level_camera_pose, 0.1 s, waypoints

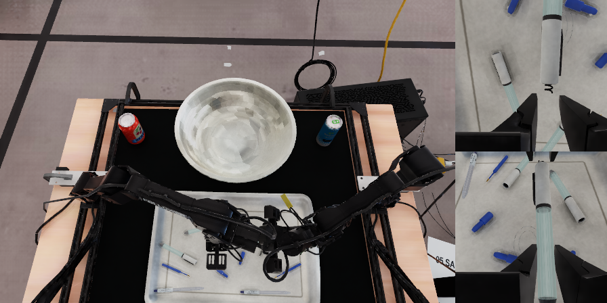R 68 943 157, -80 59 4, 3 -2 100, 13. L -29 915 160, -1 100 1, -2 1 -100, 16. Camera 1024, 0 90 43, 100 0 0
R517736289420559504503498600013 L493729290499600501498501400016

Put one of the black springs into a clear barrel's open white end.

R517736289419558504503498600000 L492728290499600501498501400019
